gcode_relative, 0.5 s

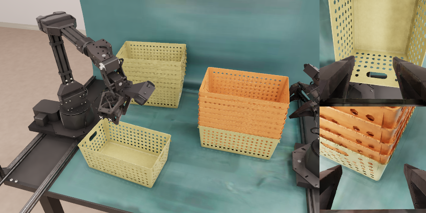R 163 -331 132, -38 77 -52, 90 44 0, 68. L -135 196 218, 11 2 -99, -99 6 -11, 42. Camera -789 -166 807, 75 26 -60, 30 -95 -4

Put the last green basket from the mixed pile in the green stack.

T1 G91 G1 X0.0 Y0.0 Z0.0 A0.0 B0.0 C0.0 S68.7
T2 G91 G1 X-43.4 Y1.1 Z-16.6 A-0.1 B0.1 C-1.2 S41.6
